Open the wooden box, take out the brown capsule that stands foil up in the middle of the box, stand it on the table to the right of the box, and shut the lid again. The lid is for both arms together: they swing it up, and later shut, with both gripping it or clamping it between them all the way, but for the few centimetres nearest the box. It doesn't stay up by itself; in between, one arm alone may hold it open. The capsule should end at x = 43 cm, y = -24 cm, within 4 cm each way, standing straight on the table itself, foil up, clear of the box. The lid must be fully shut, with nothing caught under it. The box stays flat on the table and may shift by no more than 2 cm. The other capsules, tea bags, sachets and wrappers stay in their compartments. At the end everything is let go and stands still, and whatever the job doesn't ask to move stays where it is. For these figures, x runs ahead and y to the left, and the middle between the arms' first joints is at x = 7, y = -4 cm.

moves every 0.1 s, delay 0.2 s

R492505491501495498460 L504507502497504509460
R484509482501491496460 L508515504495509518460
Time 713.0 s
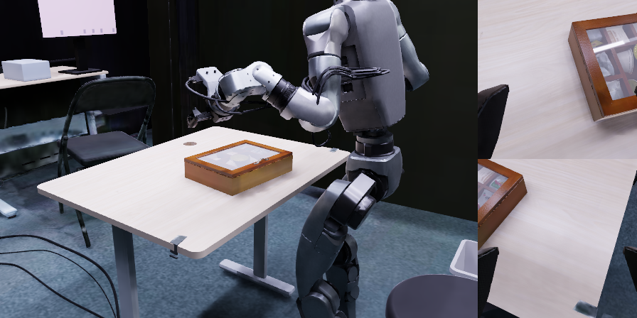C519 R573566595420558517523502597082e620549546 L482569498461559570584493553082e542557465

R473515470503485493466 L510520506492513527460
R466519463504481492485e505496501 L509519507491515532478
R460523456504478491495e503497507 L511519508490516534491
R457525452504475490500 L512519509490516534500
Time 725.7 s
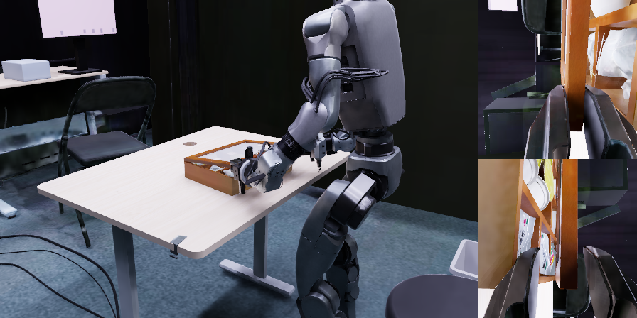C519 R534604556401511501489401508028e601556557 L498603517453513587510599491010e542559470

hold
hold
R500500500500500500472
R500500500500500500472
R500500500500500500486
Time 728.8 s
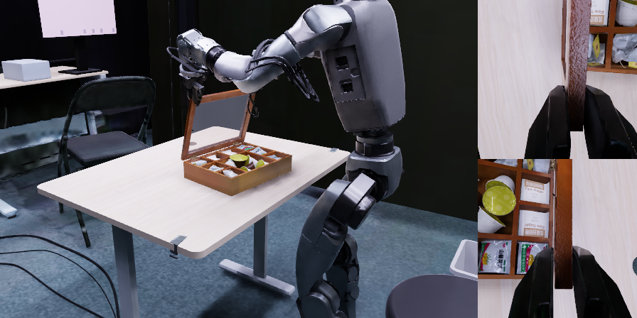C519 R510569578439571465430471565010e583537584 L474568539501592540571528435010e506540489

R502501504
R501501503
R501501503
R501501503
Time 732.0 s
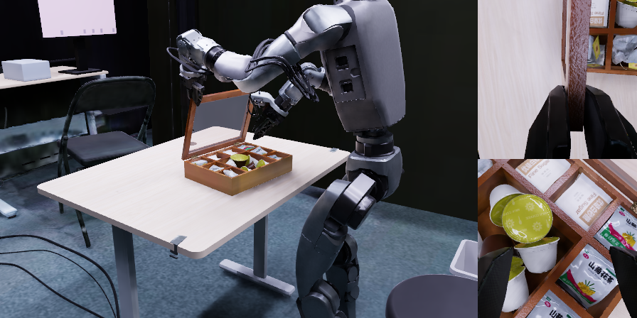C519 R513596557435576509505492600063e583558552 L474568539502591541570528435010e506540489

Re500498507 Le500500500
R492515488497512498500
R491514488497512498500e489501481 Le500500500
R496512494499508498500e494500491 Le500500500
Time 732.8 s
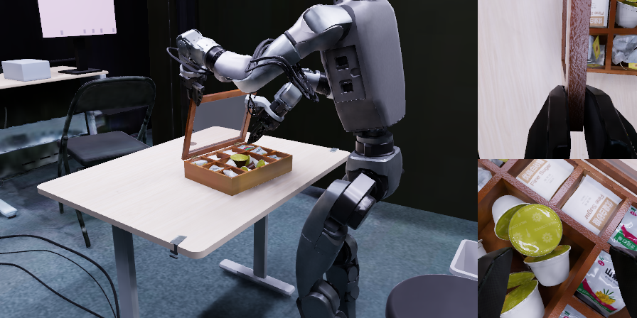C519 R510599554436576515515493599063e580558550 L474568539502591541570528435010e506540489

Re500499508 Le500500500
Re500499508 Le500500500
R494511491498508499500
R494511491498508499500e492499490 Le500500500
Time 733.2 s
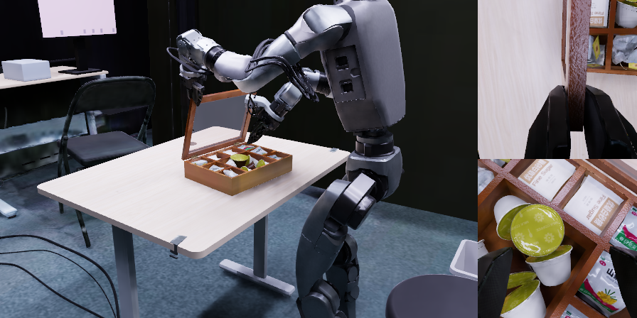C519 R510599554436576515515493599063e580557551 L474568539502591541570528435010e506540489

R497509497499506499500e495499496 Le500500500
R501503505e500499507 Le500500500
Re500499508 Le500500500
Re499499508 Le500500500
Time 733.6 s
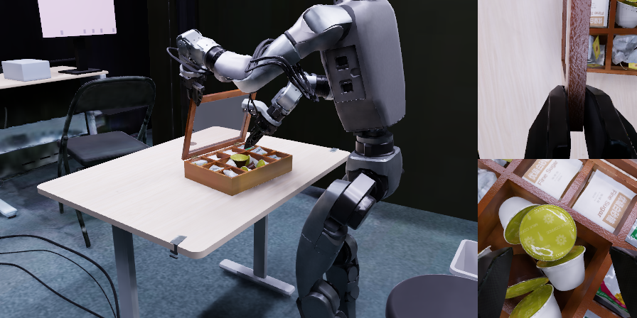C519 R508601551438576518521495598063e578557550 L474568539502591541570528435010e506540489

Re499499508 Le500500500
Re499498508 Le500500500
Re499498509 Le500500500
R494510492498509499500
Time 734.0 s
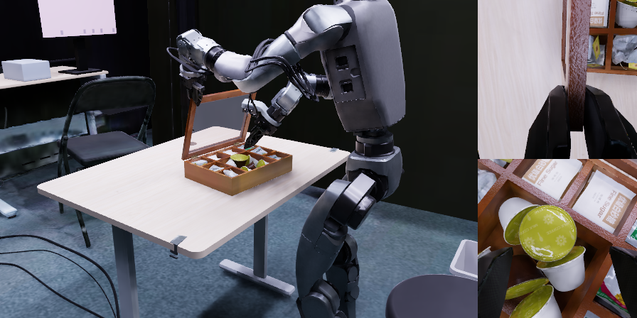C519 R508601551438576518521495598063e577557551 L474568539502591541570528435010e506540489

R494510492498509499500
R497509497499506499500
R500502508502503500500
R499500505
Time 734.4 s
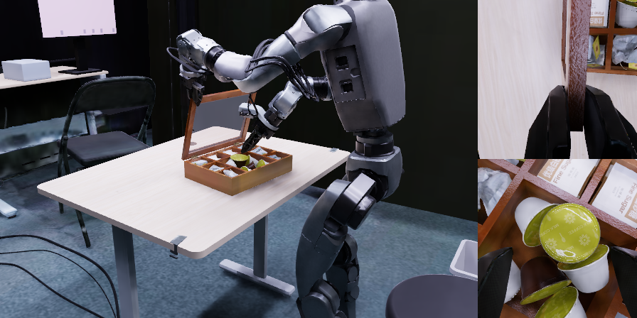C519 R507604547440578518527498596063e575556549 L474568539502591541570528435010e506540489

R500499504
R500499503
R499499502
hold
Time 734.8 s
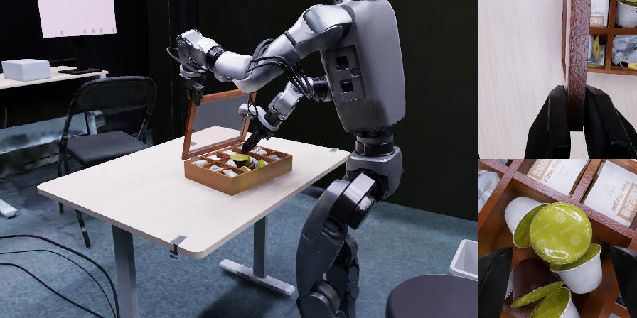C519 R507604549440577521529497596063e575556550 L474568539502591541570528435010e506540489

hold
hold
hold
R496508500500499500500
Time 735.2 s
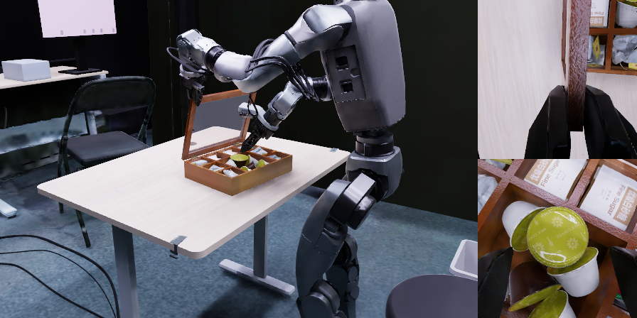C519 R507604549440577521529496596063e575556550 L474568539502591541570528435010e506540489

R492515501500498500500
R491519502501497499500
R494513502e491496501 Le500500500
R495512502
R495511501
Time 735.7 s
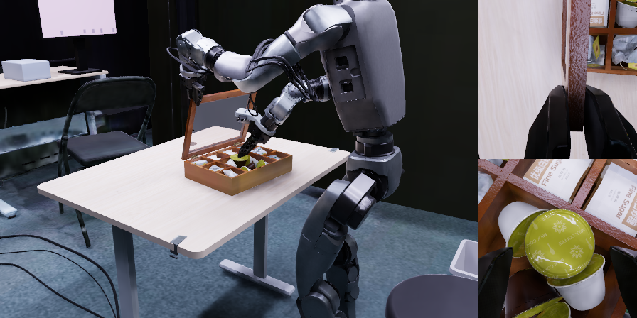C519 R504608550440577520527496596063e572555550 L474568539502591541570528435010e506540489

R497508501e494497500 Le500500500
R498507501
R498504499
R499504500
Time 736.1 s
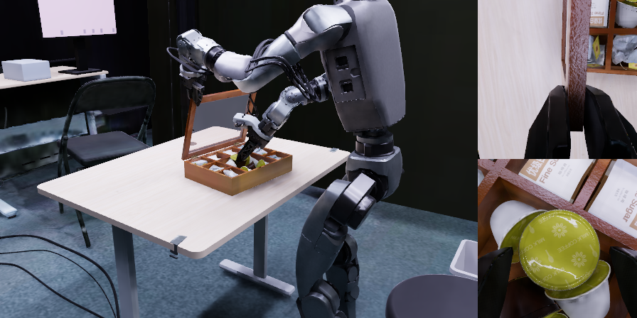C519 R503612550440577520526496596063e570554550 L474568539502591541570528435010e506540489

hold
hold
hold
hold
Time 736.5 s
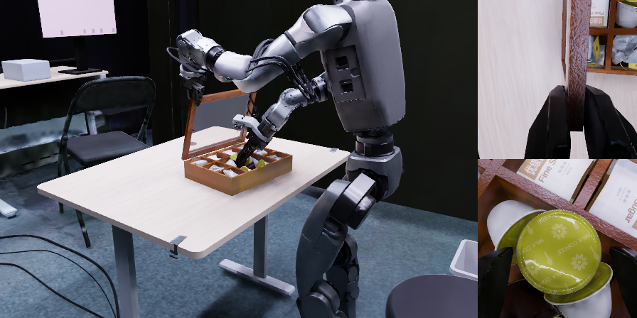C519 R503613550440577520527496596063e569554550 L474568539502591541570528435010e506540489

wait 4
R500499500500500500483
R500499500500500500483
R500499500500500500489
R500500500500500501489
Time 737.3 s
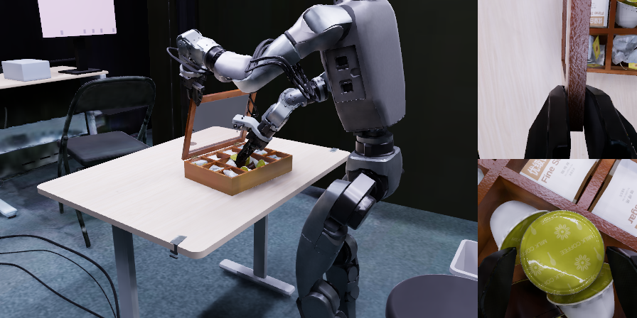C519 R503613550440577520526496596058e569554550 L474568539502591541570528435010e506540489

R500500500500500501489
hold
hold
hold
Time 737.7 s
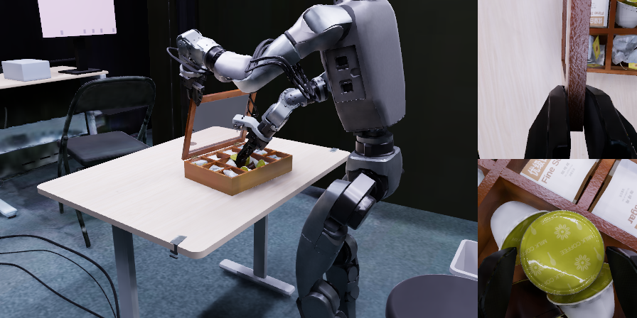C519 R503612550440577520526496596058e569554550 L474568539502591541570528435010e506540489

hold
R502491500
R502481500
R510470502
R517465505
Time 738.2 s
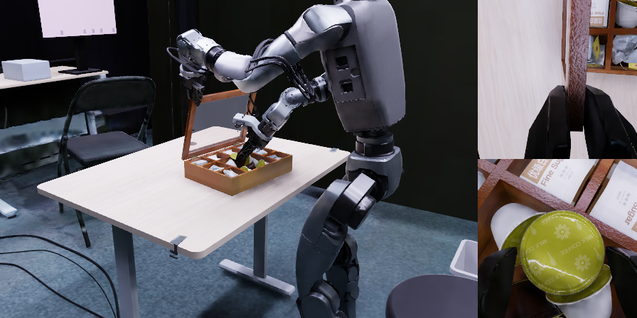C519 R503611550439576520526495596058e570554551 L474568539502591541570528435010e506540489

R529475520498502499490
R536486531497502499490
R542495541497504499490
R541495541496503500490
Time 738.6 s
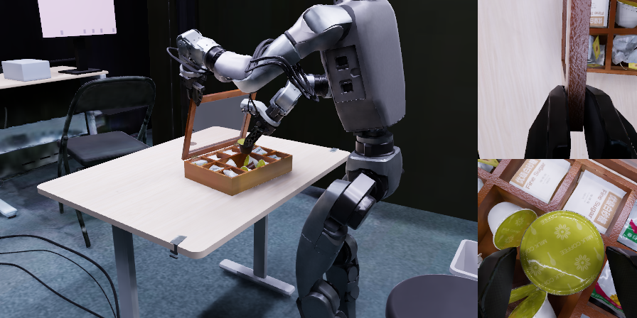C519 R510602556440577521527495596058e579556555 L474568539502591541570528435010e506540489

R535496545496505501490
R531497550496506500490e528492517
R517499555495509500490e512492515
R510501563496511499490
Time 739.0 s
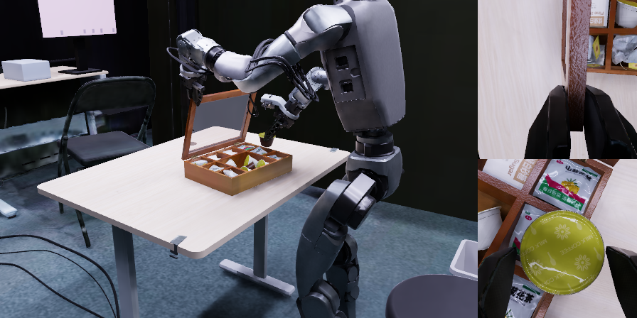C519 R525601571442579522532497595058e592555564 L474568539502591541570528435010e506540489

R506505570497514498490
R504506571496515498490
R502515561496513498490
R503524552497511498490
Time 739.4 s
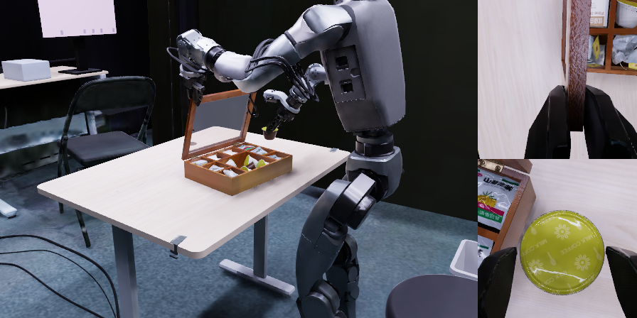C519 R527602591445580524542501591058e592551570 L474568539502591541570528435010e506540489

R504533535499508498490
R503537520500504498490
R504530511501502498490
R507522510
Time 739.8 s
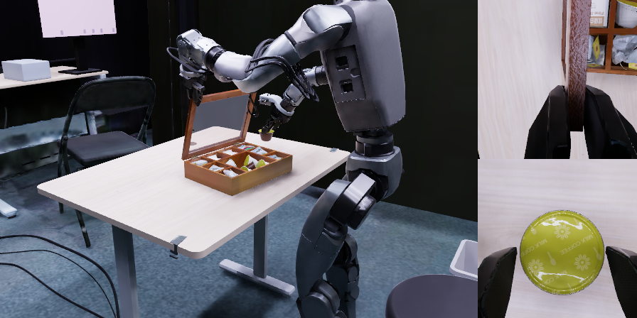C519 R526610606448581527551504586058e582548574 L474568539502591541570528435010e506540489

R507511508
R505505507
R505502504
R505501503
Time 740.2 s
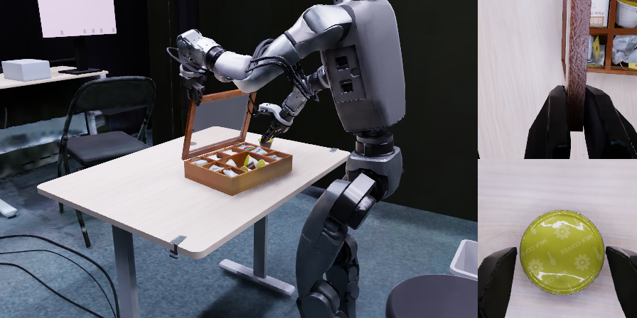C519 R526616607449581528551503586058e575547572 L474568539502591541570528435010e506540489

R504501503
R505501503
R505501504
R503501502
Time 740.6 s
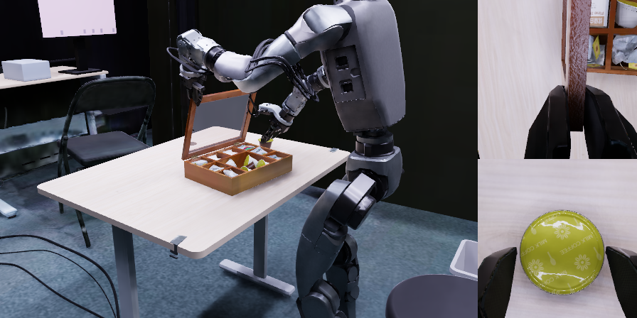C519 R526617607449581528551502586058e575547572 L474568539502591541570528435010e506540489

R503501501
R503501501
R502501500
hold
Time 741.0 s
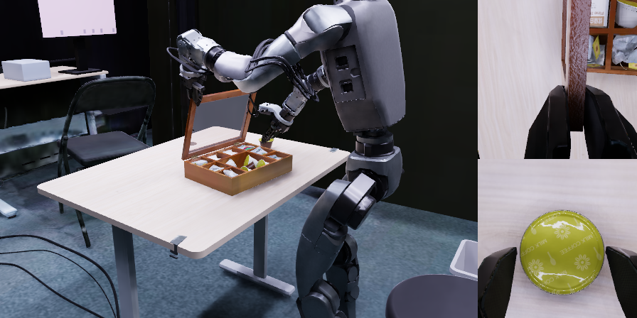C519 R526617608449581528551502586058e574547573 L474568539502591541570528435010e506540489

hold
R501501500499501500514
R501501500499501500510
R500500500500500500506
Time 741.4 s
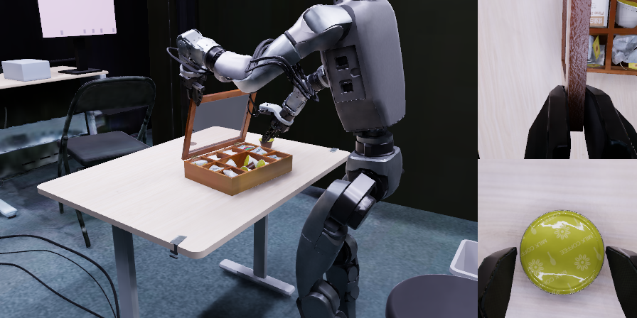C519 R526617608450582528552502586059e575547573 L474568539502591541570528435010e506540489

R495497500
R495497500
R497498501
R499491499
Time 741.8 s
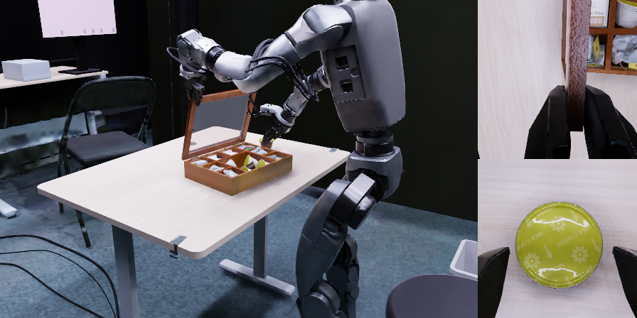C519 R528617608451582528552502585068e575547573 L474568539502591541570528435010e506540489

R502484498
R501471493500497501500
R501463490500495502500
R496460484503484504500
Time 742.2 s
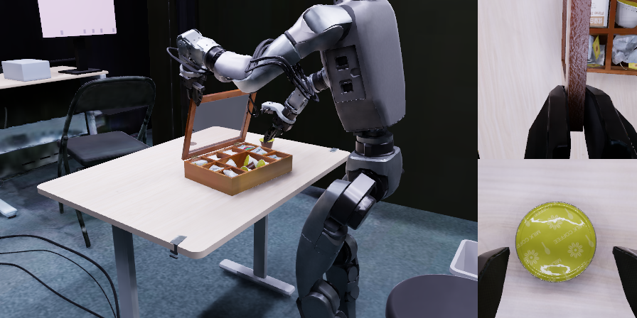C519 R529614608451582529552501585068e580547574 L474568539502591541570528435010e506540489

R490460478505474505500
R488463476506468505500
R489465474506467504500
R491467476508467504500
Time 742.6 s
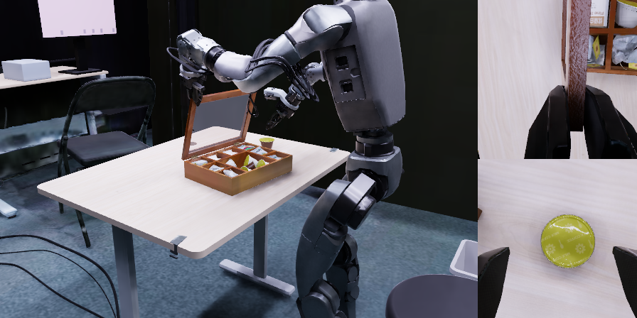C519 R528601604443579522534499594068e590546577 L474568539502591541570528435010e506540489

R491466476508467504500
R490465477508467505500
R489464478508468505500
R490464479509468505500
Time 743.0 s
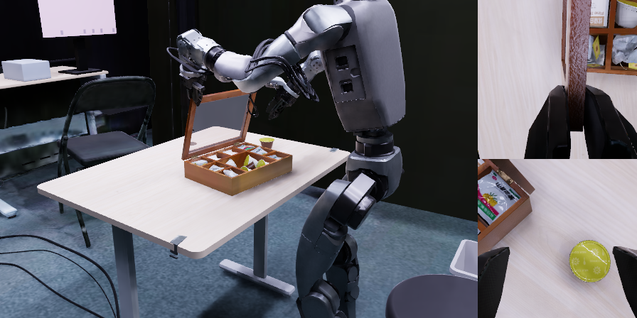C519 R526590596435576502494492600068e595539582 L474568539502591541570528435010e506540489

R490464481509468505500
R489465484509468505500e494488507
R487467486508468505500e489491505
R483473487508473505500
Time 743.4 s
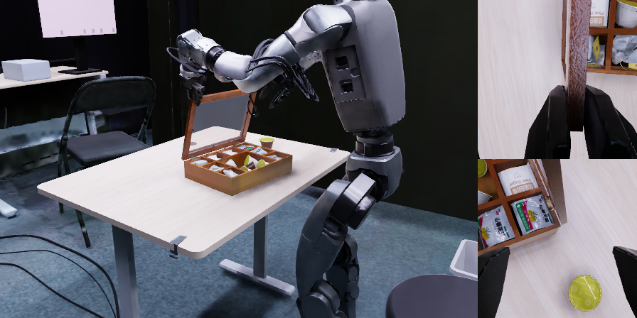C519 R522578588434573482457483588068e595532586 L474568539502591541570528435010e506540489

R478478487507478505500
R478491484504487503500
R478500485502495501500
R486502493
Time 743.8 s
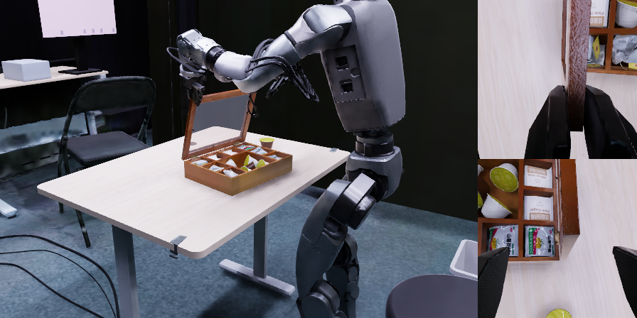C519 R515570582439572466431475568068e589530588 L474568539502591541570528435010e506540489

R493499502502502501500
R497497506502503501500
R497495505501502502500
R497496505
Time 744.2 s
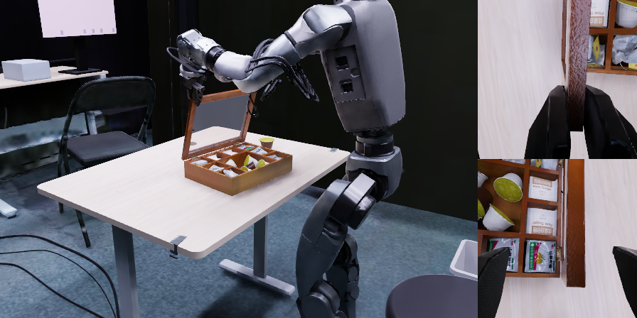C519 R512571578441572464429475565068e584531587 L474568539502591541570528435010e506540489

R497495504
R497496505
R498497502
R499498501
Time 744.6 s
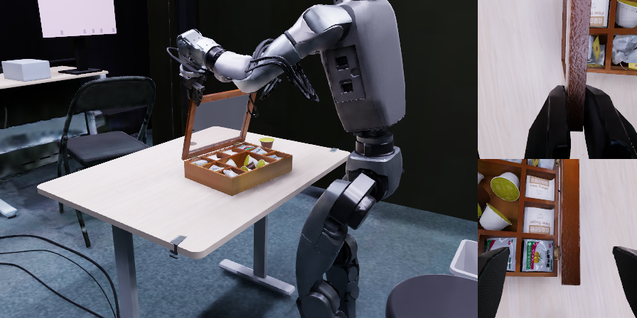C519 R511571578440572465430474566068e584531587 L474568539502591541570528435010e506540489

hold
hold
hold
R500500500500500500460
